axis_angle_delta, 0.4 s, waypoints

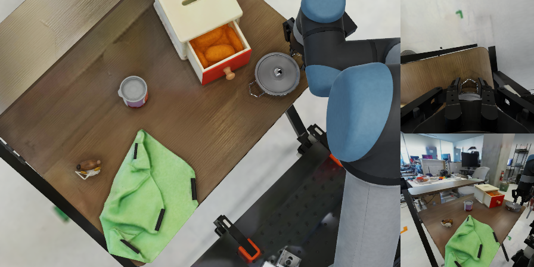R 505 -231 35, 1 0 -100, -99 13 -1, 32. Camera 269 284 1438, 18 -16 -97, -67 -74 0

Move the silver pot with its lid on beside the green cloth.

position: -0.8 0.0 1.4; rotation: 0.68 0.73 0.00 0.4; gripper: 0.0
